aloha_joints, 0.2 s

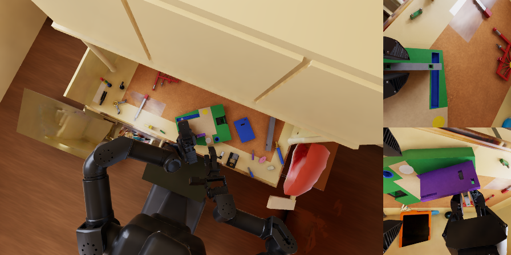R joints -65 -53 96 -143 5 63 0, 452 -36 111, 76 47 -45, 48 5 88, 94. L joints -106 27 -121 -115 162 -38 79, 493 114 97, 39 29 -87, 58 -82 -1, 21. Camera 413 46 1126, 11 4 -99, 38 -93 0
[-1.859, 0.463, -2.104, -2.010, 2.819, -0.668, 1.377, 0.22, -1.135, -0.921, 1.668, -2.497, 0.088, 1.100, 0.004, 1.00]

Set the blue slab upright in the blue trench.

[-1.892, 0.460, -2.101, -2.038, 2.847, -0.684, 1.385, 0.23, -1.107, -0.941, 1.595, -2.483, 0.016, 1.079, 0.004, 0.99]
